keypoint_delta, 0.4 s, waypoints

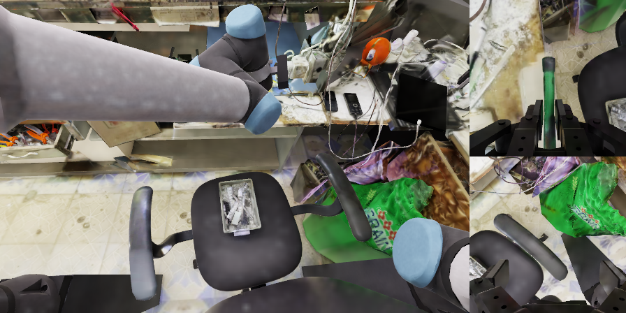R 498 246 297, 1 100 -3, 80 -2 -61, 85. L 116 471 467, 31 94 11, -6 14 -99, 12. Camera 561, 3 86 51, 100 -3 0

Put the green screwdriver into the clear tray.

R500500500 L500495499501499512500502489
